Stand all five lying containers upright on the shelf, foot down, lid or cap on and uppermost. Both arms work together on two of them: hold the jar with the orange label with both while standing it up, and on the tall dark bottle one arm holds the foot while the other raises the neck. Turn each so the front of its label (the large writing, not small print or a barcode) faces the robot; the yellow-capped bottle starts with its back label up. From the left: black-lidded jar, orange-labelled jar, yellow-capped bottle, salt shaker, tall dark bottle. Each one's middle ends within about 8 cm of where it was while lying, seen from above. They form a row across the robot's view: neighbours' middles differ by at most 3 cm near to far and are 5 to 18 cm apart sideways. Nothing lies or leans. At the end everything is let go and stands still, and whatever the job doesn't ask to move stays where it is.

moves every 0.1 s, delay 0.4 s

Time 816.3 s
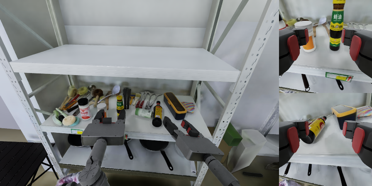C530 R557636407480520596594531513106e588636235 L460628417498526597600507500106e406626285 E500530

hold
hold
hold
hold
L497504502500501500500e492500498
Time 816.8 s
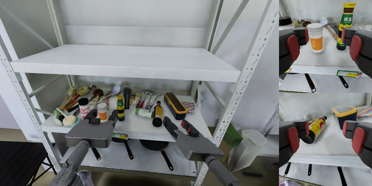C530 R557636407480520596594531513106e588636235 L451625414504524597600507494106e391629280 E500530

L489514507499504500500e475500493
L480522510499507500500e456498486
L471521510499509499500e444493482
L473513507500510498500e444488481
L477504503500509499500e453486484
L486500500500506499500e470489490
L495500500e488495496
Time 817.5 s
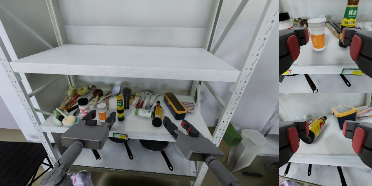C530 R557636407480520596594531513106e588636235 L446631417511525596599507487106e381628277 E500530

hold
hold
hold
hold
L502502505
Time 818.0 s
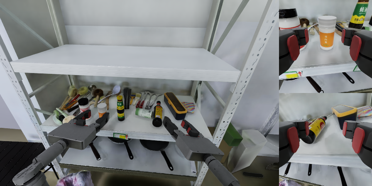C530 R557636407480520596594531513106e588636235 L437632419521524595597505477106e363624271 E500530

L504505510
L505507512
L505506512
L505506512
L503503508
L503501508
L502502510
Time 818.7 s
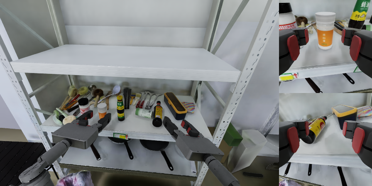C530 R557636407480520596594531513106e588636235 L440636422522525594597505476106e365624273 E500530

L502502511
L502502510
L503502509
L502502508
L502501507
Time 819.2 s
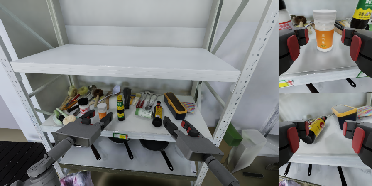C530 R557636407480520596594531513106e588636235 L441638427522525594597505476106e368624276 E500530

L502501506
L501500504
L500500502500500500460
L500500500500500500460
L500500500500500500460
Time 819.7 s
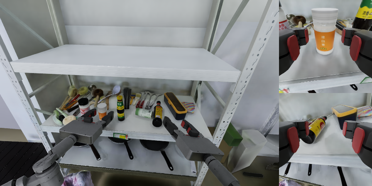C530 R557636407480520596594531513106e588636235 L442639431522525594597505476106e370624278 E500530

L500500500500500500460
L500500500500500500461
L500500500500500500479
L500500500500500500485
L500500500500500500485
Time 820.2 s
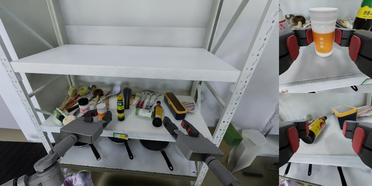C530 R557636407480520596594531513106e588636235 L442639432522525594597505476043e370624279 E500530

L500499500500500500485
L499496502500492500490
L498493505500485500490
L498493505501485500490
L500496504501488500490
L499498504500489500490
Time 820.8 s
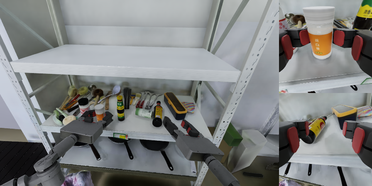C530 R557636407480520596594531513106e588636235 L441640432519526595598505479028e373624279 E500530

L500497503500493500490
L501498502500494500490
L499501502500493500490
L499501503501492500490
L500501503501492500490
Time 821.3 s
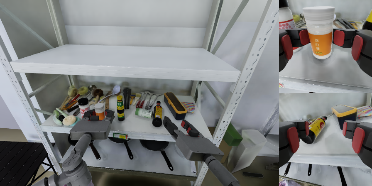C530 R557636407480520596594531513106e588636235 L441639434499525597600505500028e393628282 E500530

L500500502500494500490
hold
L500500500e496497505
L500501500500500500540e494498505
L500500501500500500540
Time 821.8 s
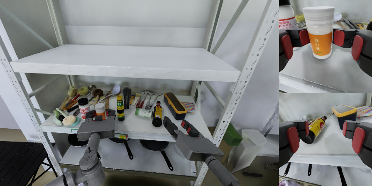C530 R557636407480520596594531513106e588636235 L441640435486525596599505513028e406626284 E500530

L500499500500500500540
L500500500500500500540
L499500500500500500540
L499500500500500500524
L500501500500500500512
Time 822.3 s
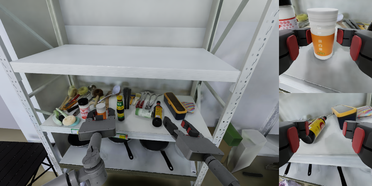C530 R557636407480520596594531513106e588636235 L440639436484525595599505515062e407625286 E500530

L501500500500500500509
hold
hold
hold
hold
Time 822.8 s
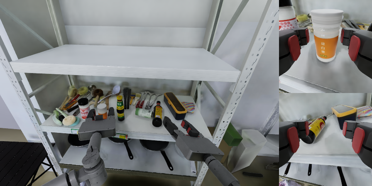C530 R557636407480520596594531513106e588636235 L440639436484525596599505515106e407626286 E500530

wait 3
L503498489500501501500e499505493
L509494464e499513479
L511493444e501518468
L505497451e501515472
L500500477e501507486
L499501495
hold
hold
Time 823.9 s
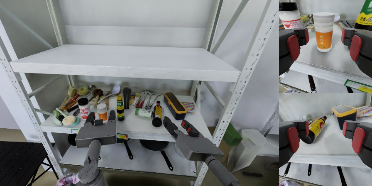C530 R557636407480520596594531513106e588636235 L444636423485524596599505514106e407629279 E500530

hold
L500506501500500499460
L499511501500500499460
L499514501500501500475
L499514501500501500460
L499508500500501500512e502504489
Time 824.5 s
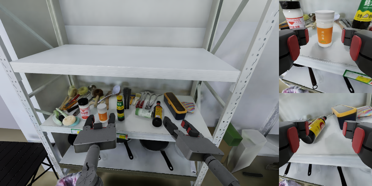C530 R557636407480520596594531513106e588636235 L444637417485525596599505514075e407632275 E500530

L499507500500501500494e503505488
L500510500
L500509500500501500517
L500508501
L499508501
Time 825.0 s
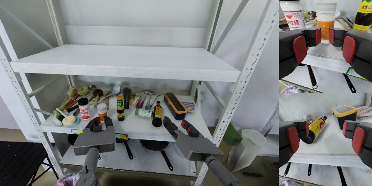C530 R557636407480520596594531513106e588636235 L443642418486525596599505513028e405633273 E500530

L500508501500500500512
L500506500
L499503502e502502496
L499500505500501500513e502501497
L499500505
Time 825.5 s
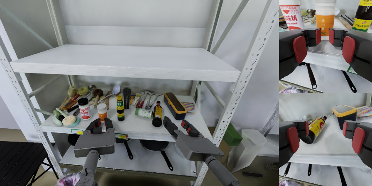C530 R557636407480520596594531513106e588636235 L443646418488525596599505511031e404633271 E500530

L500500505
L500500504500500500511
L500500504500500500508
L500500504
L499500504500500500508
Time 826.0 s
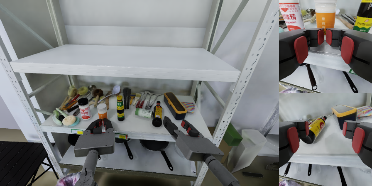C530 R557636407480520596594531513106e588636235 L443647419488524596599505511014e404634270 E500530

L499500504500500500512
L500500504
L500500504500500499507
L500500504500500499521
L499500504
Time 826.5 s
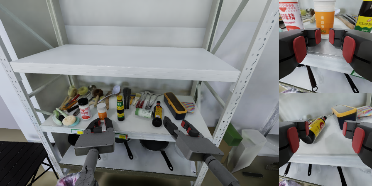C530 R557636407480520596594531513106e588636235 L442648421488525596599506511028e404633271 E500530

L499500504
L500499503500500500518
hold
hold
L500500500500500500511
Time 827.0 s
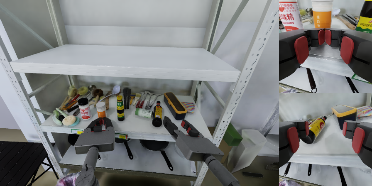C530 R557636407480520596594531513106e588636235 L442648424488525596599505511021e404633273 E500530

hold
hold
L500500500500500500509
L500500500500500500513
hold
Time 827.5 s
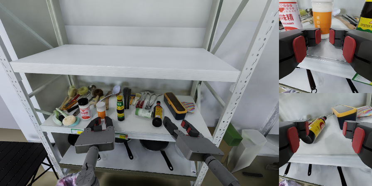C530 R557636407480520596594531513106e588636235 L442647424488525596599505511024e404632273 E500530

L500501500500500500507
L500500500500499500511
hold
L500500500500500500507
L500501500500500500516
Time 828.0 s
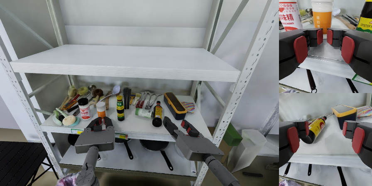C530 R557636407480520596594531513106e588636235 L442648424488525596599505511026e404632273 E500530

hold
hold
L500500500500500500515
hold
L500500500500500500507
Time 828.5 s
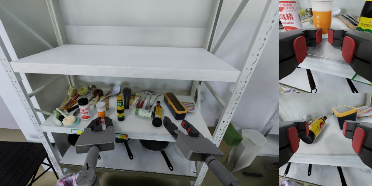C530 R557636407480520596594531513106e588636235 L442648424488525596599505511020e405632273 E500530

L500500500500500500512
hold
L500500500500500500507
L500500500500500500515
hold
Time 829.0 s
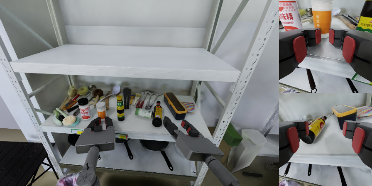C530 R557636407480520596594531513106e588636235 L442648424488525596599505511028e405632273 E500530

L500500500500500500507
L500500500500500500514
hold
L500500500500500500506
L500500500500500500520
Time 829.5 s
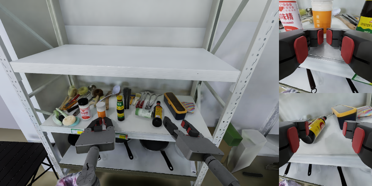C530 R557636407480520596594531513106e588636235 L442648424488525596599505511024e405632273 E500530

hold
hold
L500500500500500500522
hold
hold
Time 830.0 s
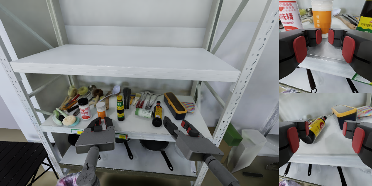C530 R557636407480520596594531513106e588636235 L442648424488525596599505511018e405632273 E500530

L500500500500500500523
hold
hold
L500500500500500500523
hold
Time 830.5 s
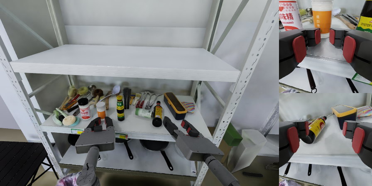C530 R557636407480520596594531513106e588636235 L442648424488525596599505511030e405632273 E500530

hold
L500500500500500500516
hold
hold
L500500500500500500512
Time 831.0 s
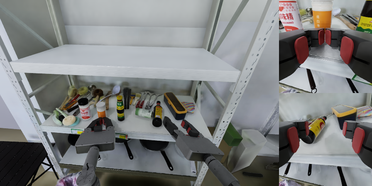C530 R557636407480520596594531513106e588636235 L442648424488525596599505511021e405632273 E500530

hold
hold
L500500500500500500512
hold
hold
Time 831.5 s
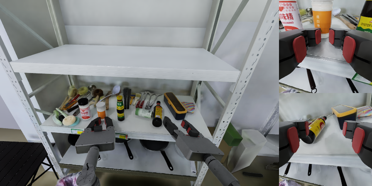C530 R557636407480520596594531513106e588636235 L442648424488525596599505511022e405632273 E500530

L500500500500500500512
hold
hold
L500500500500500500512
hold
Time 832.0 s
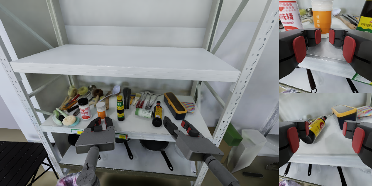C530 R557636407480520596594531513106e588636235 L442648424488525596599505511031e405632273 E500530

hold
L500500500500500500511
L500500500500500500511
hold
L500500500500500500509
